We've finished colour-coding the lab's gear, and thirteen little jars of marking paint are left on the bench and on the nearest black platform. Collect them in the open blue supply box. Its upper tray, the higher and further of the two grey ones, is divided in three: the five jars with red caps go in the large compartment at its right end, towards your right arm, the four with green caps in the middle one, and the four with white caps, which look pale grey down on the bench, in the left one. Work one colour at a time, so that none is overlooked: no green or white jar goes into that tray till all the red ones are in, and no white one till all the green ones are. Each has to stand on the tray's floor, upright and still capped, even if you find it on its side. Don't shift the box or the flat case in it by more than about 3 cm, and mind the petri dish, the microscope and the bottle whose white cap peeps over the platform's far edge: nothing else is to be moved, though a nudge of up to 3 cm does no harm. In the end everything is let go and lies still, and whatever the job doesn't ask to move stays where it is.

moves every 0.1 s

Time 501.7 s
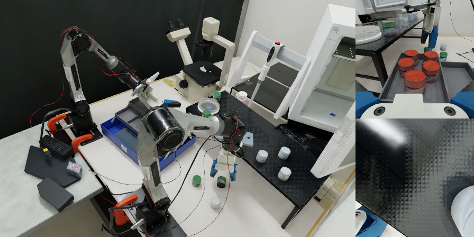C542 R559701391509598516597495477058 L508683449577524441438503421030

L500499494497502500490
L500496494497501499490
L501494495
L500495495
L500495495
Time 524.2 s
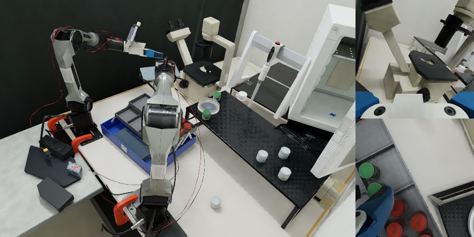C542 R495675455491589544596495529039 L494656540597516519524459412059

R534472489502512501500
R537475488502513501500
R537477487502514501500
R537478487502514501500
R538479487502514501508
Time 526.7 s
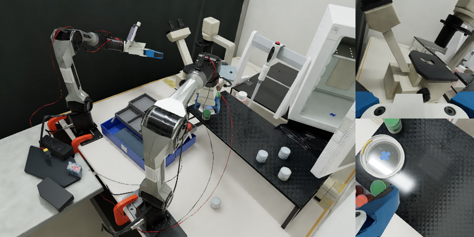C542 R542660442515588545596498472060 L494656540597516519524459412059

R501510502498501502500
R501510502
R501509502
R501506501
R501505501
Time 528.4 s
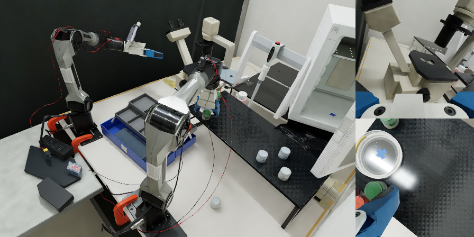C542 R543666443513590541596500471060 L494656540597516519524459412059

R500514501496499502500
R500507500498500501460
R500501500499499500460
R500498500500499500460
R500498499500499500471
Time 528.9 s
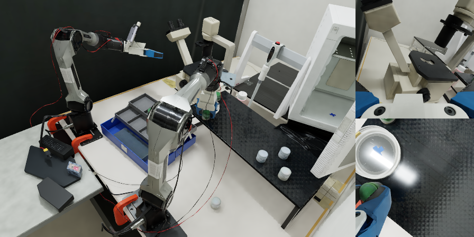C542 R543669444511592539596501471030 L494656540597516519524459412059

R500498499500500500471
R500499500500499499471
R500490499502499498490
R500482498504500497490
R488476498505498497490
R477472497505497497490
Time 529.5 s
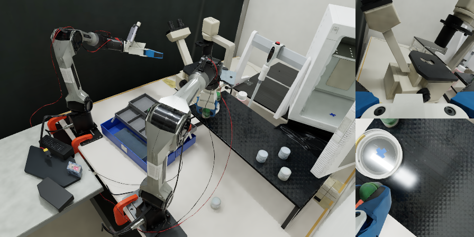C542 R542665444512590542596500472030 L494656540597516519524459412059

R466479502504495498490
R460487506503494498490
R459496511502494499490
R460499514501494499490
R463501518502494499490
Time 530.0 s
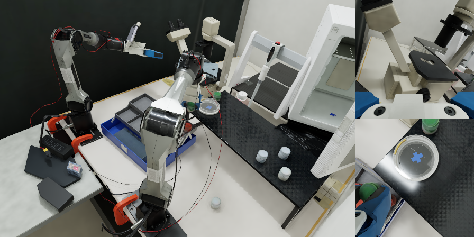C542 R525662448509589545598500481030 L494656540597516519524459412059

R465502521503494498490
R466507524503494498490
R467511524502494498490
R468514525502495498490
R469516525502495498490
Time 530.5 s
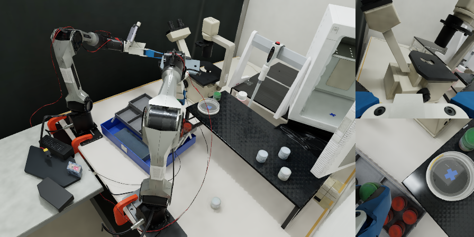C542 R510666457506588548600499490030 L494656540597516519524459412059

R472519525501495498490
R474520524501495499490
R484514516501497499490
R490515511500498499490
R495517507499499499490
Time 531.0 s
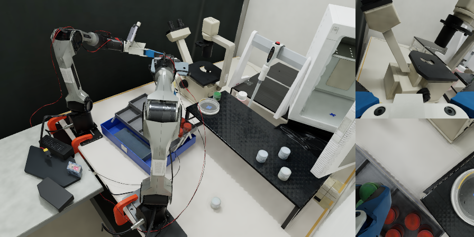C542 R502673463504588547600498495030 L494656540597516519524459412059

R497514505
R498514503498500499490
R498513502498500499490
R499509502
R499508502498499499490
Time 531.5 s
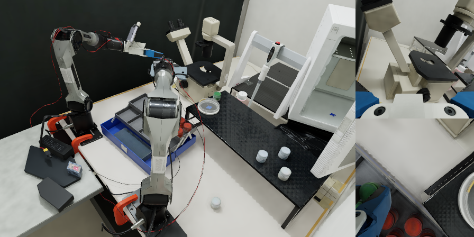C542 R501680464504590543600498495030 L494656540597516519524459412059

R499508502
R499505502
R499503502500499499490
R499504502499499499490
R499505502
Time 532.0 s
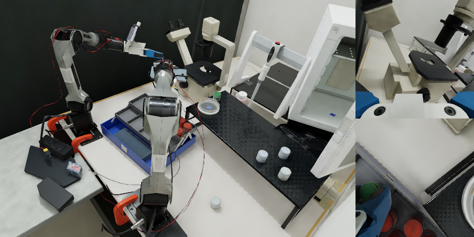C542 R501683463504591541600498495030 L494656540597516519524459412059

R499506502499499499490
R499503502
R499502502
R499500502
R499499502
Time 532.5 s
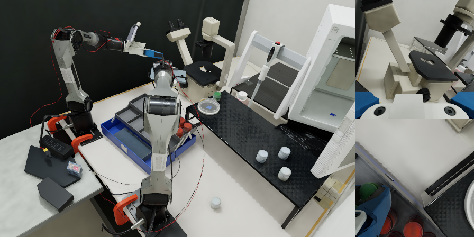C542 R501685464504592540600498496030 L494656540597516519524459412059

hold
hold
hold
hold
hold
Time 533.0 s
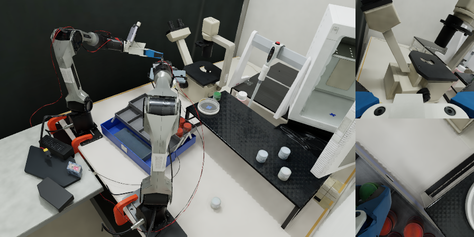C542 R501685464504592540600497497030 L494656540597516519524459412059

hold
hold
R500499500499500500514
R500499500499500500511
R500499500500500500508
hold
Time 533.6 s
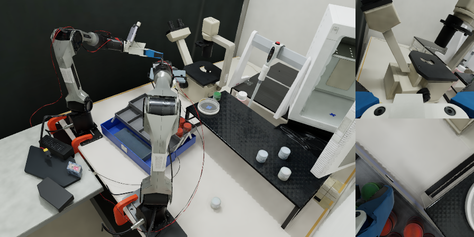C542 R501685464504591540600497497040 L494656540597516519524459412059

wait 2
R501492500502500500500
R501484500504500500500
R505471501506501500500
R509462502507501499500
R519459503507503499500
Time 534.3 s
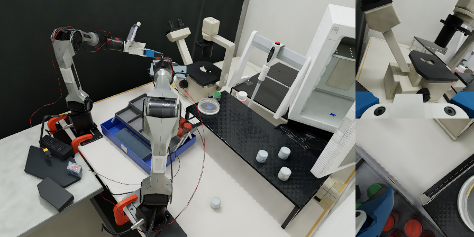C542 R501679465505590544600497496040 L494656540597516519524459412059

R527461504507503499500
R535466504506504499500
R537469505506504499500
R537472505506504499500
R537473505507504499500
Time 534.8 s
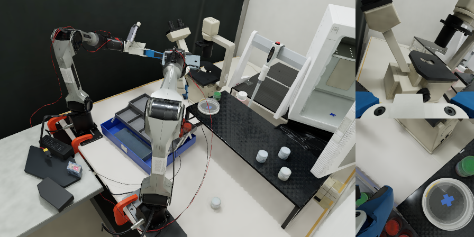C542 R516666468509585551599495490040 L494656540597516519524459412059

R538475505507505500506
R539476506507505500506
R540477507507505500508
R540480508507505500505
R541486508506504500506
